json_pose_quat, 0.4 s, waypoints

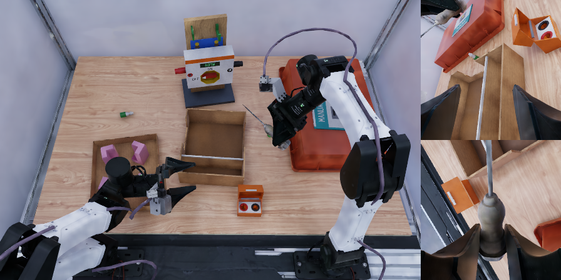R 302 -161 180, -10 60 -80, 76 -47 -45, 29. L 195 75 148, 11 -99 -7, -70 -2 -72, 62. Camera -164 10 947, 51 2 -86, 1 -100 -1
{"right": {"position": [0.302, -0.161, 0.180], "rotation": [0.306, -0.853, -0.412, -0.090], "gripper": 0.029}, "left": {"position": [0.195, 0.075, 0.148], "rotation": [0.222, 0.311, -0.662, 0.645], "gripper": 0.062}}

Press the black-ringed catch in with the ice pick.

{"right": {"position": [0.325, -0.094, 0.230], "rotation": [0.490, -0.818, -0.280, -0.111], "gripper": 0.000}, "left": {"position": [0.241, 0.079, 0.202], "rotation": [0.102, 0.153, -0.687, 0.703], "gripper": 0.063}}
